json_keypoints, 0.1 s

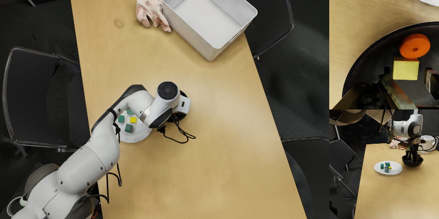R 774 -141 35, 5 -3 -100, 48 88 0, 48. Camera 569 -243 1078, 18 12 -98, 54 -84 0
{"arm": {"points": [768.7, -137.7, 154.4, 757.9, -170.9, 34.7, 790.3, -111.6, 34.4]}}

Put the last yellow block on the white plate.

{"arm": {"points": [767.2, -137.9, 143.5, 758.4, -171.5, 23.8, 790.4, -112.5, 23.7]}}
